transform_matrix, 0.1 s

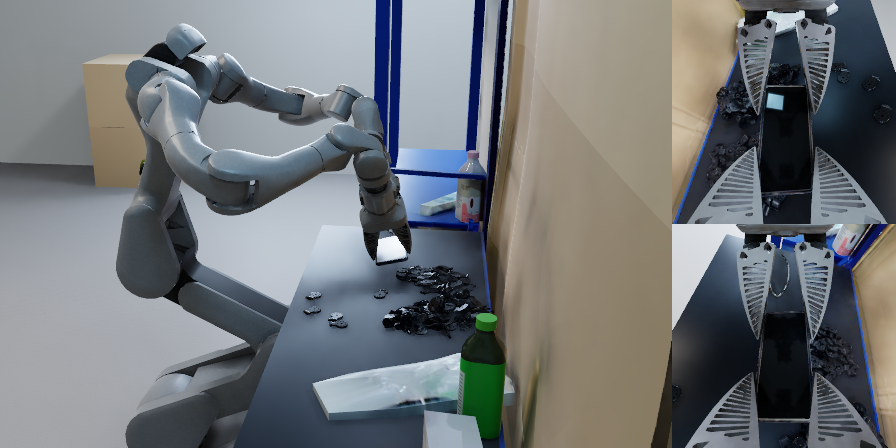R 493 -46 118, 14 51 -85, 98 8 20, 75. L 488 34 119, 22 -50 -84, -97 -8 -21, 72. Camera 536 -1769 813, -9 93 -34, 99 10 0
right matrix: -0.172 0.976 0.136 0.493 0.858 0.081 0.507 -0.046 0.484 0.204 -0.851 0.118; gripper: 0.075
left matrix: -0.044 -0.974 0.222 0.488 -0.861 -0.076 -0.503 0.034 0.507 -0.213 -0.836 0.119; gripper: 0.072

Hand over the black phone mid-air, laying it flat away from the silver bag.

right matrix: -0.171 0.976 0.136 0.493 0.857 0.080 0.508 -0.046 0.485 0.204 -0.850 0.118; gripper: 0.060
left gripper: 0.056
